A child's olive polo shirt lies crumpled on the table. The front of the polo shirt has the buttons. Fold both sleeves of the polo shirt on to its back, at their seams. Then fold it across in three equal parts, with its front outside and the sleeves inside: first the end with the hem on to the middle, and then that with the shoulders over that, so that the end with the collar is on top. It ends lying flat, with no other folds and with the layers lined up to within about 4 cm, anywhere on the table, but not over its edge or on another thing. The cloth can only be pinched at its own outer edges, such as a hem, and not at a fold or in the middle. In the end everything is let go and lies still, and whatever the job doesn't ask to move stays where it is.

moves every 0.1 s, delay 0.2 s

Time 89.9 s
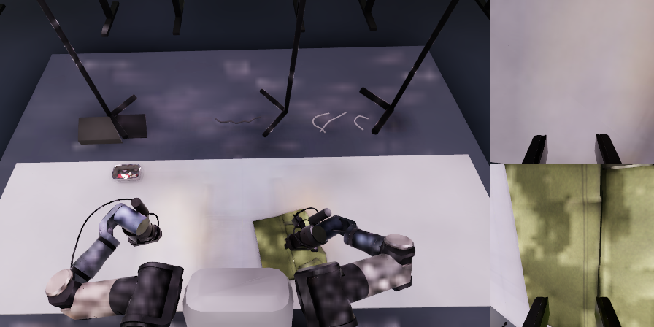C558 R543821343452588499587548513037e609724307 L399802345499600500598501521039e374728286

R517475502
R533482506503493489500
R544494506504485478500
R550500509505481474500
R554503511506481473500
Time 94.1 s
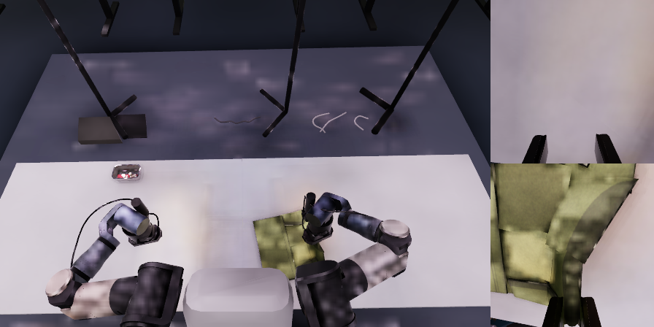C558 R568810346508598481593500536012e604722319 L399802345499600500598501521039e374728286

R457477495498507492490e475516524
R454485494500507491490e467519527
R452496493502506490490
R453504493502504488490
R455514492503503487490
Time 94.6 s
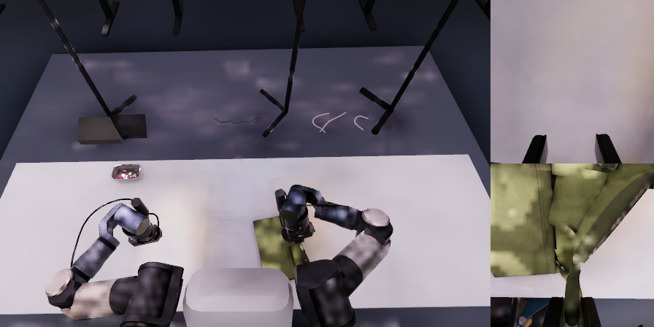C558 R547800342520595477597484521012e589728331 L399802345499600500598501521039e374728286

R458520493504503485490e439514525
R463527493505503485490e438511519
R467531496506503486490
R477531496505503489490
R485527497504503492490
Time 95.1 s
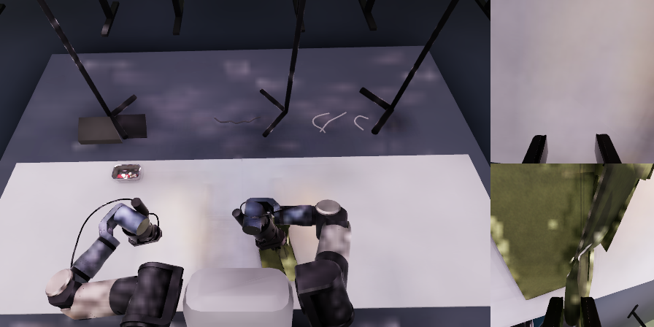C558 R526812338542589482591459511012e562737340 L399802345499600500598501521039e374728286

R493515499502502496490e480500502
R498505499e492494504
R501499503
hold
hold
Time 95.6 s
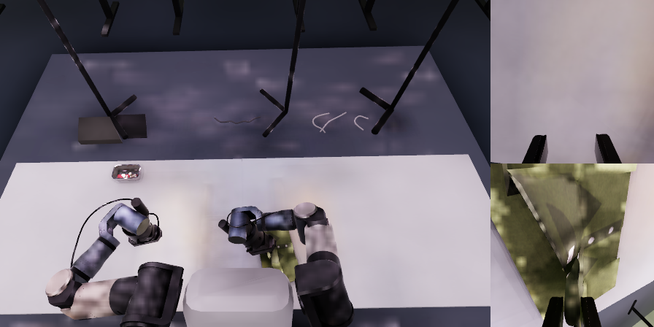C558 R522819337548586484588453507012e550740340 L399802345499600500598501521039e374728286

hold
hold
hold
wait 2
R500500500500500500528
R500500500500500500528
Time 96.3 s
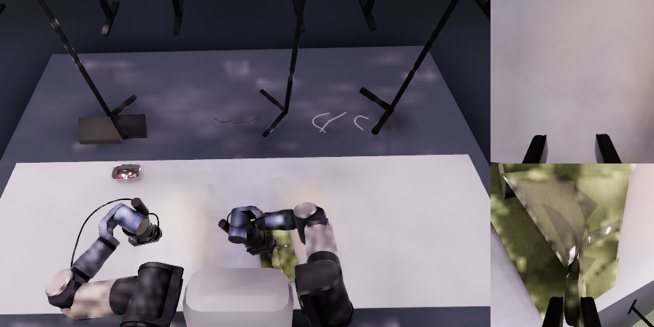C558 R522819337548586484588453507012e550740340 L399802345499600500598501521039e374728286

R500500500500500500520
hold
hold
hold
hold
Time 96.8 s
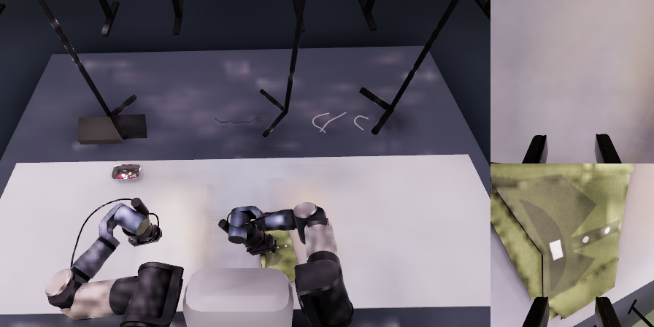C558 R522819337548586484588453507037e550740340 L399802345499600500598501521039e374728286

hold
hold
R500487502
R499474504
R521475508503501506500
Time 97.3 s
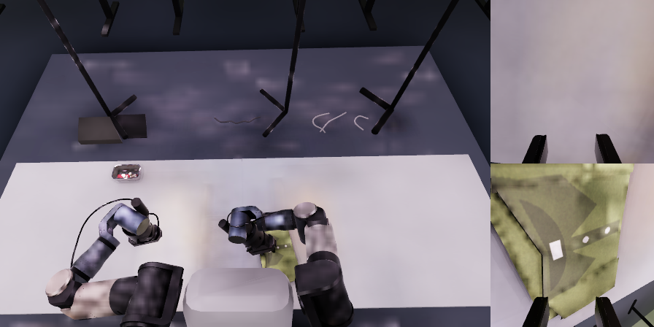C558 R522817337548586483587452507037e555737340 L399802345499600500598501521039e374728286

R545482508505501512500e570466504
R560488508506502513500e582461493
R560489506505501512500
R561491505505501512500
R560491505505501512500
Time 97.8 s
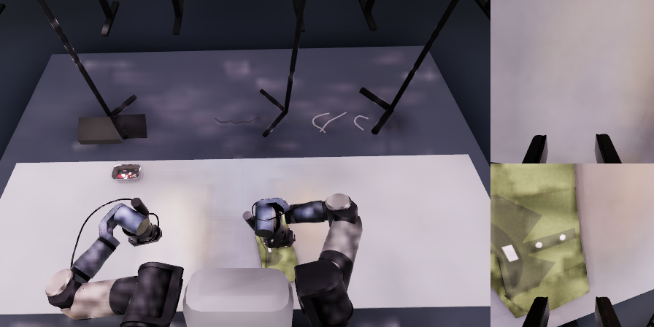C558 R543808342531594489595469502037e580723337 L399802345499600500598501521039e374728286

R560491505505501512500
R560491506505502512500
R558491505504502511500e535463449
R556492505504502510500e524467455
R543495503503502507500
